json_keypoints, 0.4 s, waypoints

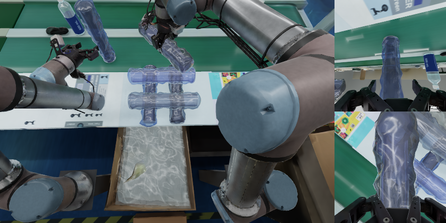R 625 -31 193, 0 -1 -100, -62 79 -1, 62. L 662 351 173, 91 -24 -34, 26 97 0, 88. Camera 76 -8 743, 36 -4 -93, -3 -100 3
{"right": {"points": [624.4, -30.7, 313.1, 650.0, -63.7, 193.4, 599.6, 0.8, 192.9]}, "left": {"points": [553.6, 380.3, 214.5, 676.5, 402.8, 173.4, 648.4, 298.9, 173.4]}}

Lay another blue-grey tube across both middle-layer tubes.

{"right": {"points": [471.6, -79.1, 329.8, 473.4, -100.6, 209.9, 470.1, -59.4, 209.6]}}
